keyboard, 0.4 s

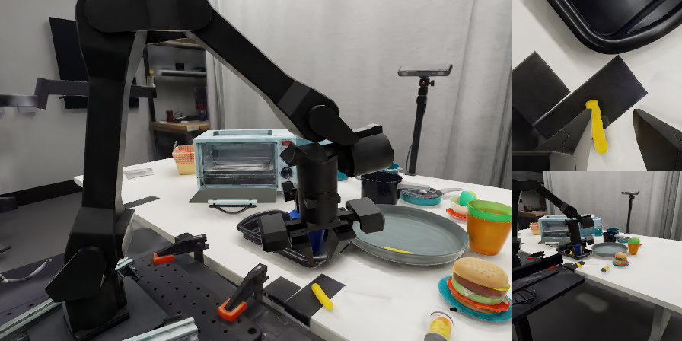R 100 269 431, 10 97 22, 99 -13 9, 28. Camera 332, -1 26 97, 100 3 0

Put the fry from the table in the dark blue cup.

> f9 s24 k3 q10 j5
